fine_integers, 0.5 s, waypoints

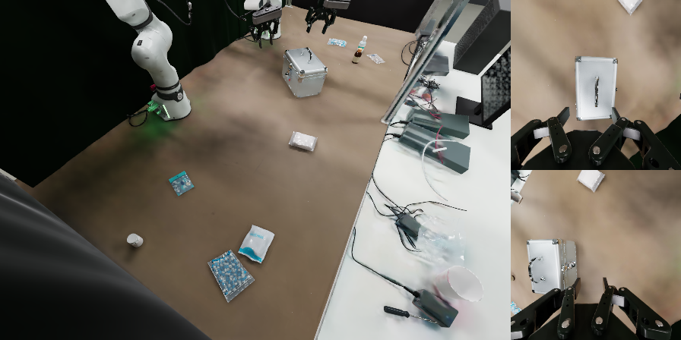R 310 -142 273, 12 13 -98, -67 -73 -18, 50. L 476 73 282, -12 -11 -99, -65 -74 16, 88. Camera 823 -1099 768, -28 49 -82, 86 52 1
31016,-14157,27337,-27701,10778,-881,5043,47626,7328,28226,28068,-10559,-1103,8792

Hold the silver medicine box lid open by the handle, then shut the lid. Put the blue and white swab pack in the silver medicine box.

31016,-14158,27337,-27791,10750,-965,5033,47145,7105,30635,27620,-10577,-1157,8814
